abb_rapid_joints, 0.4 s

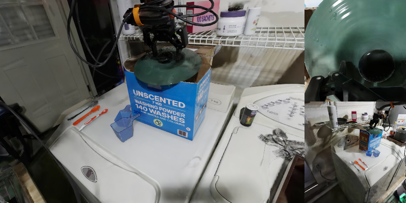R joints -83 22 75 -96 -19 113 -11, 626 -192 285, 22 2 -98, -12 99 0, 83. Camera 189 -485 453, 63 55 -55, 62 -78 -8
MoveAbsJ [-83.0,21.7,75.3,-95.8,-19.5,113.0,-11.3], vmax, fine, tool0;
g_MoveTo 83.4;

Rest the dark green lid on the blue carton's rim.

MoveAbsJ [-83.6,21.3,76.0,-94.9,-18.6,111.8,-11.6], vmax, fine, tool0;
